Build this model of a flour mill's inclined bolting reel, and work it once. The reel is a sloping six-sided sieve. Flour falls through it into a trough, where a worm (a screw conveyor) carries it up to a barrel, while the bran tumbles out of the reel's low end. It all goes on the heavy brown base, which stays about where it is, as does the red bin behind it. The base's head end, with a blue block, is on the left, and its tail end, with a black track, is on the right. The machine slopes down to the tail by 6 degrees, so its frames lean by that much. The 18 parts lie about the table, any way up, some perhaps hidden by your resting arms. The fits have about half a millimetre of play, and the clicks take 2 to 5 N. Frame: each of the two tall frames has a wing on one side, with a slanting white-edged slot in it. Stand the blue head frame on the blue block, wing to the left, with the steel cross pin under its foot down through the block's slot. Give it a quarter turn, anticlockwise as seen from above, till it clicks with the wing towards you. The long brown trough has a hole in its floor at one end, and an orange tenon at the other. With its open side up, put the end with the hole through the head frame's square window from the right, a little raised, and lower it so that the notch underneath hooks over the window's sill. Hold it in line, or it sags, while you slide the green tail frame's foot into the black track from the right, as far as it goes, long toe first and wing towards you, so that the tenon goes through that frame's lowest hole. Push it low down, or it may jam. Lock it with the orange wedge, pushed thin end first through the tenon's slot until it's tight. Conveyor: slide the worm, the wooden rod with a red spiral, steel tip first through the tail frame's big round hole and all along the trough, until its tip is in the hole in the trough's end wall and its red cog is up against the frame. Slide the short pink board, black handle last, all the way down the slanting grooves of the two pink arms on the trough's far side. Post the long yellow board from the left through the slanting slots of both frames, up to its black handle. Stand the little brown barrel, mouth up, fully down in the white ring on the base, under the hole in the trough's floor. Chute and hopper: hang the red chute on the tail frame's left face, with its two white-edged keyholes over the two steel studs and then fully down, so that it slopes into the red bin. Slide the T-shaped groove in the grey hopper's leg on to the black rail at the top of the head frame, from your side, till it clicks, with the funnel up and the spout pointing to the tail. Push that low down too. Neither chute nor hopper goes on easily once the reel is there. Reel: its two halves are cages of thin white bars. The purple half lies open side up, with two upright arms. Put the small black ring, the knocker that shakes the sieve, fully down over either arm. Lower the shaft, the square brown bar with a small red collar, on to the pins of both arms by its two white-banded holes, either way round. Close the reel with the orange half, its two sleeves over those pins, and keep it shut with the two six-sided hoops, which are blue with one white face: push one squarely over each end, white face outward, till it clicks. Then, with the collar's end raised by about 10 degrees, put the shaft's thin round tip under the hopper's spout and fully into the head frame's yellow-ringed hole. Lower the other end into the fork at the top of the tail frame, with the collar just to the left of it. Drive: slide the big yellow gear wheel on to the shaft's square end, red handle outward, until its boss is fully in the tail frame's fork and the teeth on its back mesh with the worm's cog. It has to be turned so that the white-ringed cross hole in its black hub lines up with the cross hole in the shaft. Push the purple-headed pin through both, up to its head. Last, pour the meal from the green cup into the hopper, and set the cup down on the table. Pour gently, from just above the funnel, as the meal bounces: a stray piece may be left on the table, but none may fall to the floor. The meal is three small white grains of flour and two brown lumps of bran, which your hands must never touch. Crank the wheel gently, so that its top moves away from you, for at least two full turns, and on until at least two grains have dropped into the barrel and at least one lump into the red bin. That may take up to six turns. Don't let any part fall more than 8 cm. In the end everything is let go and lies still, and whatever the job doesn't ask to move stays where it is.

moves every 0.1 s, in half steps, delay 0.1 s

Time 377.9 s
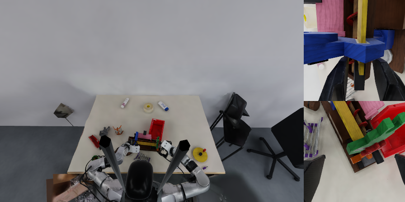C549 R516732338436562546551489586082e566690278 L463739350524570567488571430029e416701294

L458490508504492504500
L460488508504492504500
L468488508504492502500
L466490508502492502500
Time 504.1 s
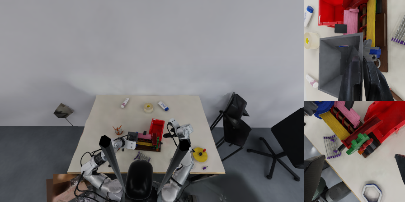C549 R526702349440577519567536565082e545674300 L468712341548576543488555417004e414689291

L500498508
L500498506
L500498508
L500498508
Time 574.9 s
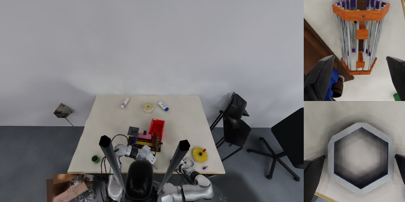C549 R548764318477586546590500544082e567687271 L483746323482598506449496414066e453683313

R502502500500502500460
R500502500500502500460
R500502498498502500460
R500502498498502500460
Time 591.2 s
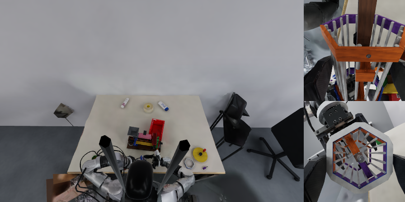C549 R484735313402478495484550585072e556719287 L472741309542590512468502595067e415688293

hold
R500500504500502500490
R502500506
R502500506500504498514
R502500504500504498510
R500500504502502498509
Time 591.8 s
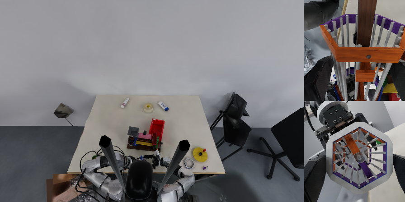C549 R484735312403478494483550585080e556719287 L474740310545588514468502595067e415688293

R504502508 L488506495498502508490
R505502510 L490504497498502506490
R504500508 L494502496
R504500506 L496502498
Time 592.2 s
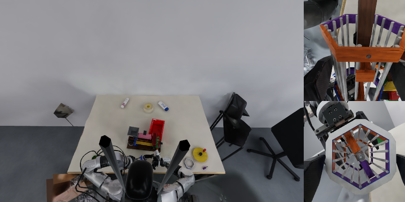C549 R484735313402479495484550585081e556719287 L472740309542590513469501595067e415688293

R502500504
hold
hold
hold
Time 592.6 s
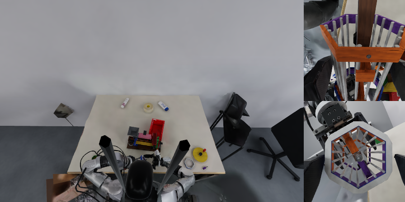C549 R484735313402479496485550585081e556718287 L472740309542590513469501595067e415688293

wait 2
R522504501
R542508500498500502500
R564520503496508498500
R574526506494516494500
R556520507496516492500
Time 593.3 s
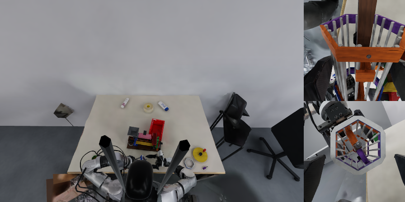C549 R494738313402481499490551586081e559717284 L472740309542590513469501595067e415688293

R554520505495518490500
R562524503495524486500
R562524503495524486500
R564522503495526484500
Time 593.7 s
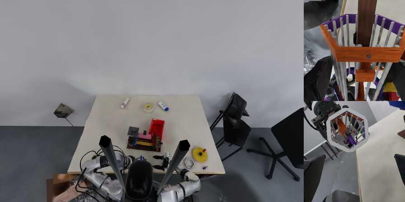C549 R505742314401490512505553585081e563714279 L472741309542590513469501595067e415688293

R568522503495528482500
R560520501497524484500e516484461
R560518501499524482500e514484463
R568518503501526478500
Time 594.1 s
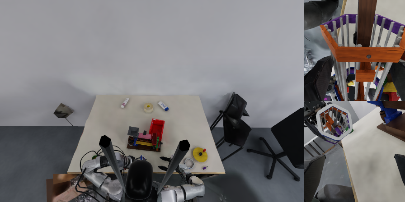C549 R515745314404499526522553582081e566710273 L472741309542590513469501595067e415688293

R556514503501520480500
R558512503501522480500
R570516504501528476500
R558514503501522480500
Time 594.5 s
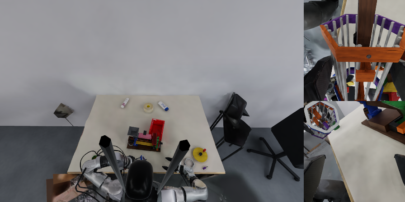C549 R526748315409513539540547579081e568706269 L472741309542590513469501595067e415688293

R558512505503522480500
R572514504501526476500
R566514501499524478500
R570512500501524480500
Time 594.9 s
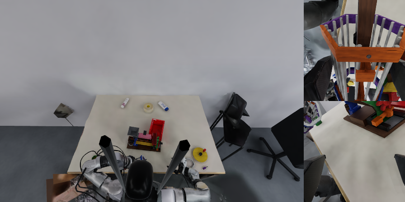C549 R536749316417522550555540574081e569702266 L472741309542590513469501595067e415688293

R578512498501524478500e503490478
R578512498499524478500
R580508500501524476500
R584506498501522476500
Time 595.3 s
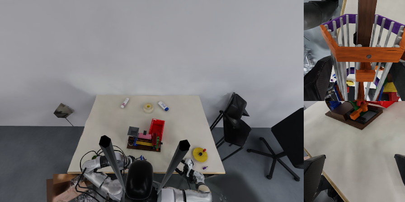C549 R547750316426530560567532567081e569701264 L472741309542590513469501595067e415688293

R588510494501524476500
R588510490501526476500
R591512483499528474500
R583510484499526476500
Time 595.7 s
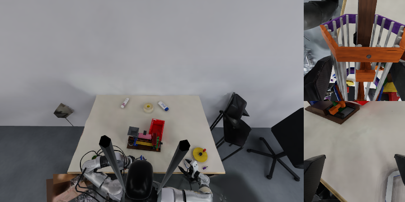C549 R560752315439537570579522557081e569700262 L472741309542590513469501595067e415688293

R575512482499524476500e499502476
R567516479497522476500e499504472
R559516481499520476500
R544510492499514482500
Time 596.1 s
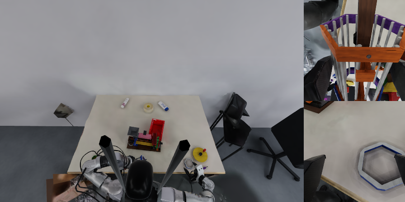C549 R570754312454544577588512546081e569700259 L472741309542590513469501595067e415688293

R533516484497514484500
R527520479495514486500
R523522477495514488500
R519524477495512490500
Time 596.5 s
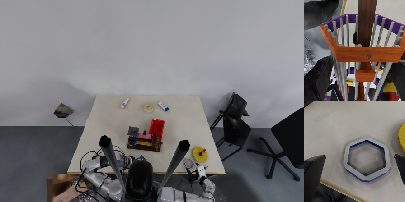C549 R574755312463545581592505540081e569700257 L472741309542590513469501595067e415688293

R519524475493510490500
R519524473493510490500
R521522473493510490500
R517520477494508492500
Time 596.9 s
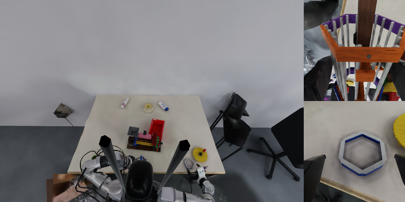C549 R576757311469546583594501535081e569701256 L472741309542590513469501595067e415688293

R513516479492506494500
R511514481492504496500e499500486
R509512482492502496500e499500486
R509508488494502496500
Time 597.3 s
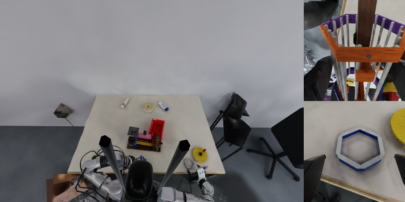C549 R576758309470547583594500533081e568702255 L472741309542590513469501595067e415688293

R509506490494502496500
R507506488
R505506490
R504504494
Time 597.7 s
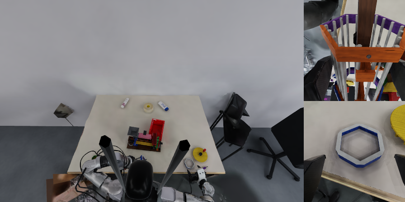C549 R577759308471549582594500533081e568702255 L472741309542590513469501595067e415688293

hold
hold
hold
hold
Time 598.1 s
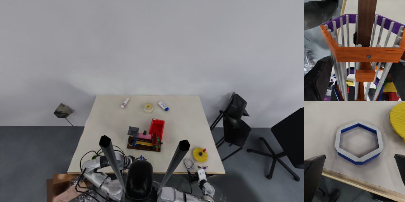C549 R578759308472549582594499533081e568702255 L472741309542590513469501595067e415688293

R495512518502500502500
R490524537504502504500
R486532543
R488534535
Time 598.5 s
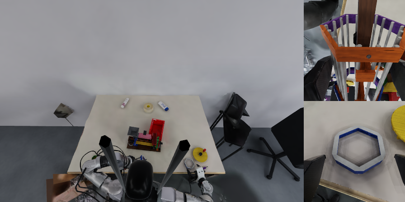C549 R576761314472546584595500532081e568705256 L472741309542590513469501595067e415688293

R493522518
R493518514
R493514514
R493508514
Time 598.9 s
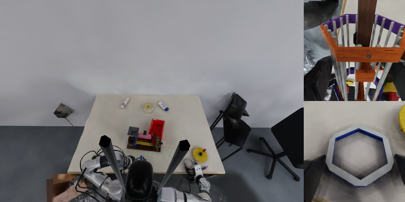C549 R575764318472547584595500532081e567709258 L472741309542590513469501595067e415688293

R496508504
R496506498496500500460
R496506498496500500460
R494506496496498502460
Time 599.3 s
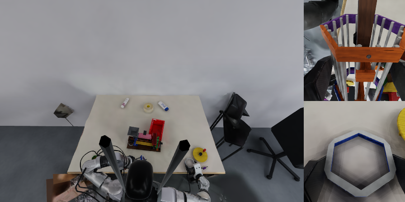C549 R575764319474547584595499531073e567709258 L472741309542590513469501595067e415688293

R494506496498498502460
R494506496498498502460
R496496496
R496486498
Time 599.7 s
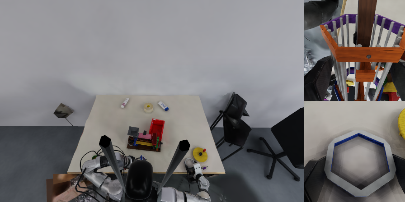C549 R575764319473547584595499531072e568708258 L472741309542590513469501595067e415688293

R498470498
R500458504
R503460510506502500490
R503470516508502500490
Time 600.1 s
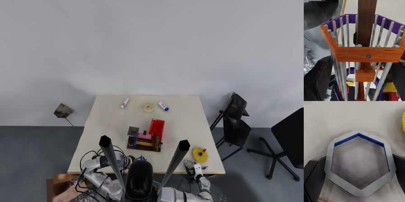C549 R574761316471551581594502533072e568704258 L472741309542590513469501595067e415688293

R505482514508502500490
R507484514508502498490
R507484512508502498490
R507484512508502498490
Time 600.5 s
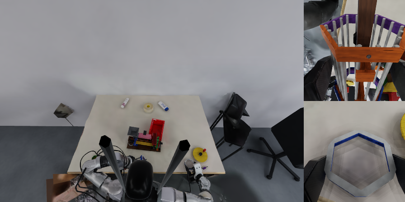C549 R574761317471550581595502532072e569703258 L472741309542590513469501595067e415688293

R505486510506502498490
R502492506
R500496504
hold
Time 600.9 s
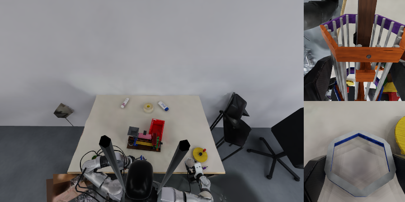C549 R574759318472549583595500532072e569702258 L472741309542590513469501595067e415688293

hold
L505488512498486494490
L511476523493470488490
L519468527487462479490
L525466525483462475490
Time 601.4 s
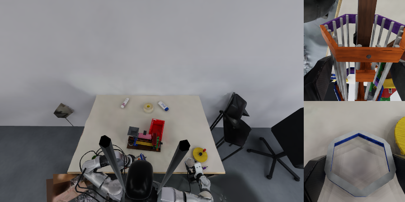C549 R575759318472548583595500532072e569702258 L473738313545588517457505590067e415687292

L531466522481464473490
L537464520479466473490
L543464518476470471490
L543464518476472469490
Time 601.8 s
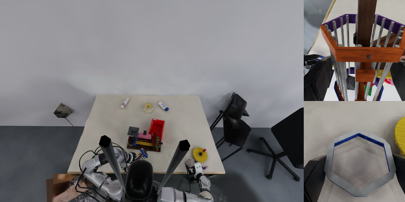C549 R575759318472548583595500532072e569702258 L478733317554583517441522578067e416687293

L545464518476474467490
L547464518474474467490
L551464519472476465490
L551464519472476465490
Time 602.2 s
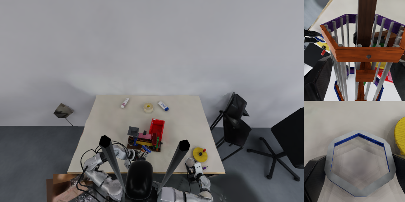C549 R575759318472548583595500532072e569702258 L486727320565574515436543564067e417688296

R488474501514496505490 L549464522472476465490
R474448501529492511490 L549464522470478465490
R466422508541488512490 L547462524470478465490
R467412514545486510490 L547460526472478465490
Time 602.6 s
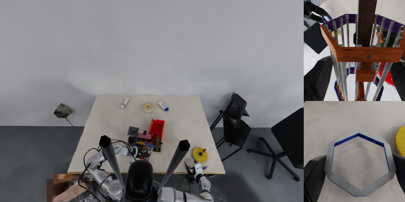C549 R571753318468537587594500535072e569702257 L494723324576564513439564546067e420690299

R471410518544484506490 L545458528472478465490e513522517
R475412519544482502490 L543458528474478463490e513524517
R485440515530488500490 L529464521483484475490
R485442517528486501490 L527460521487484475490
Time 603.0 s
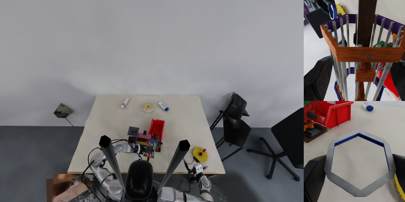C549 R567739322459515590590493543072e569701256 L500719328584552515446579528067e422693302

R481436521532484500490 L531458518483484473490
R485446517526488499490 L527464515485486475490
R487446519526486497490 L523462517483486475490
R485436523528482495490e498514502 L523462519481484473490
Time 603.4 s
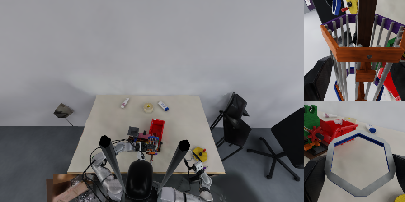C549 R564730325451502587586486549072e569702257 L504716331588544519453587516067e423695303

R487444521526486497490e498516500 L523464513485488477490
R485444515524486495490 L521464513485486475490
R479434515526482493490 L521460513483484473490
R481442511524484493490 L517464511483486477490
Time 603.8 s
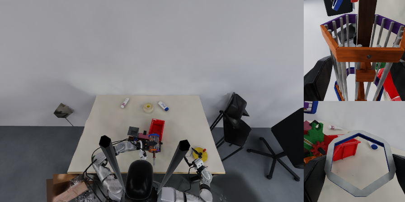C549 R561719329442490581580475554072e569703258 L507712335590535524463593501067e424696304

R478438505524486493490 L516464505483486477490
R472432499528486493490 L514464503481484475490
R472432499528486495490e500498500 L514466501483488477490
R464436494526484495490e500496496 L510468501483488479490
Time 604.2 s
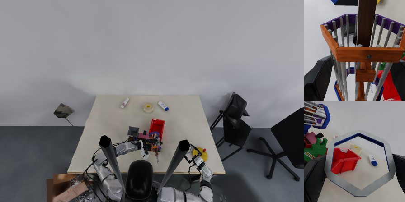C549 R557709329435482574574464556072e569702260 L509709336591528529475596487067e424698304

R455434488526482495490 L508470502483486479490
R449434485526482493490 L508472500483486479490
R441436481526480495490 L506474504483486479490
R433442477524478495490 L506480508483486479490
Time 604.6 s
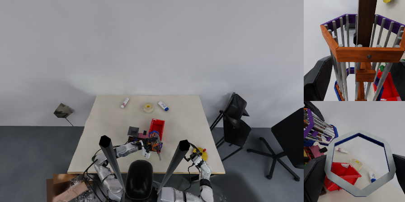C549 R550699328428475564567454558072e569699259 L509707338591523536486596474067e425699304

R431448476522476497490 L505482510481486481490
R427456474522474493490 L503486516481482479490
R422464472522472491490 L499490524481480479490e508526504
R433472475518474491490 L499492522485482481490e508526504
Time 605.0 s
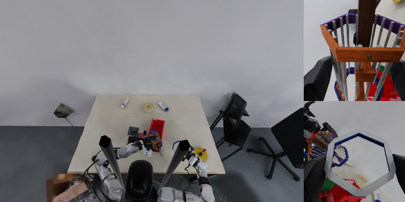C549 R537691324418472550556444561072e569696261 L509708341588520543499592461067e425702304

R439482477515476487490 L497490528491482480490
R447494481513480485490 L494490536493482482490
R451498482511482485490 L496496534493482482490
R463500486509486490490 L495492528495486486490
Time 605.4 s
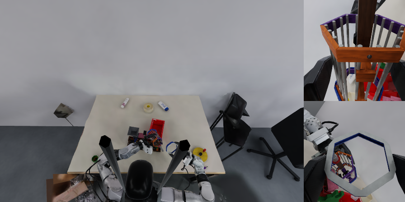C549 R528688321410475536543435562072e569695263 L508710347584516552511588454067e427706305

R469504490507490490490 L501488514499492490490
R474504493507492490490 L502482504504498494490
R478506493505492490490 L504482498504502494490
R480504495506494492490 L504482496504502496490
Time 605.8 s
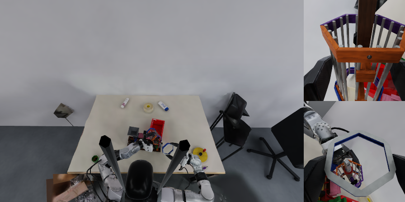C549 R523689320407481530535429561072e569695264 L507711349582515555515587453067e428707305

R482504495504494494490 L504482496504502496490
R482502495506494494490 L506480496504502496490
R482502495506494494490 L504482496504502496490
R488502495504496496490 L504488498
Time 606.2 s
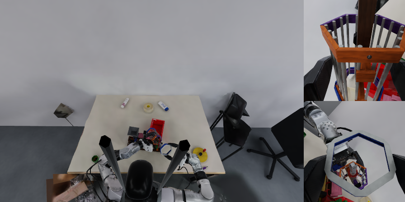C549 R520690319405485527529426560072e569695265 L507709349582514555516587454067e428707305

R492500496 L504492498
R496498498e500512498 L502496498
Re500512498
R498496496
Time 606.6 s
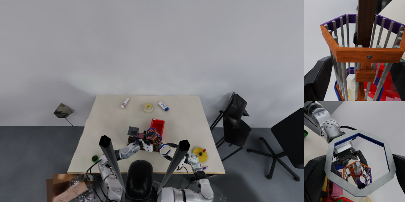C549 R519690319405485527528426561072e569695265 L508709348583513555517588455067e428707305

R498496496
R500496496
R500496498
hold
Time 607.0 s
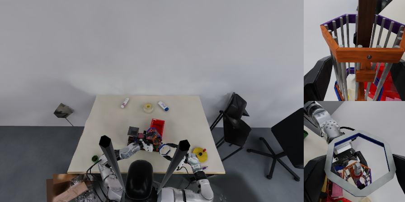C549 R519690318405486526528425560072e569696265 L508709348583513555517588455067e428707305

hold
hold
R496504508502498504490
R491510516504496508490
R485524529
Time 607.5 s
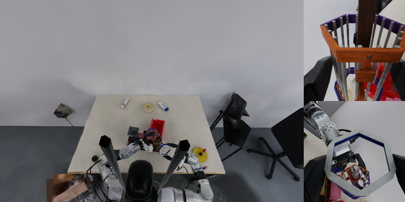C549 R518688319405480523530424558072e569699267 L508708348583513555517588455067e428707305

R484536535
R484538539496502496490
R484536539496502496490
R484536539
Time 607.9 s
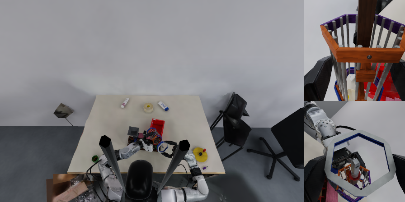C549 R515693325405479523531424557072e567707273 L508708348583513555517588455067e428707305

R482534539496500496490
R487526527
R489524523
R489520521
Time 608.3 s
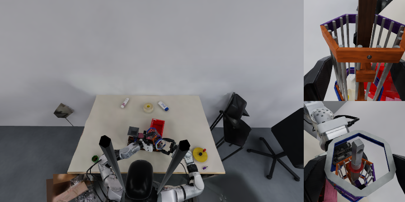C549 R513697330405480524530425558072e564712278 L508709348583513555517588455067e428707305

R487518523
R491514514
R493514512
R491512512
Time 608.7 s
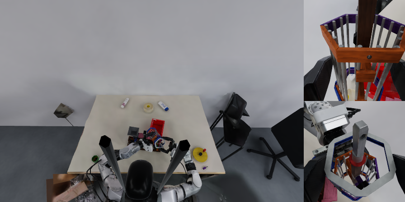C549 R512699333405480524530425559072e562713280 L508709348583513555517588455067e428707305

R489512515
R491512512
R491512512
R490508509
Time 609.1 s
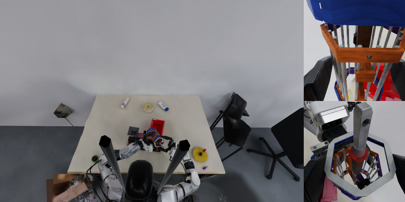C549 R511700336405480524530425559072e561715282 L508709348583513555517588455067e428707305

R492506504
R494504500
R496502500
R496500498
